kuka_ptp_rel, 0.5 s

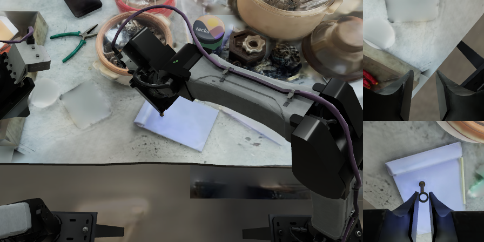R joints 52 118 95 -39 0 0, 298 62 76, 29 36 -88, 78 -63 0, 15. L joints 15 81 74 -77 21 70, 245 344 166, 20 -32 -93, -84 -55 1, 33. Camera -7 -4 712, 37 1 -93, 1 -100 -1

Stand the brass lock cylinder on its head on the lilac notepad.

R: PTP_REL {A1 -0.06, A2 -0.04, A3 -0.22, A4 0.16, A5 -0.03, A6 -0.05}
R: GRIP(0.0)
L: GRIP(34.2)
